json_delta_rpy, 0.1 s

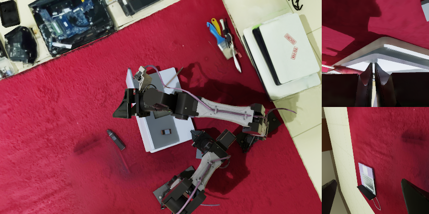R 360 222 318, 54 71 -45, -14 -45 -88, 87. L 153 27 38, 43 2 -90, -25 96 -10, 2. Camera 188 153 1461, 10 -5 -99, -56 -83 -1

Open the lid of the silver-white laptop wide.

{"right": {"position": {"x": -1.2, "y": -3.8, "z": 3.1}, "rotation": {"roll": 0.1, "pitch": -0.3, "yaw": 0.0}, "grip": 0.99}, "left": {"grip": 0.01}}
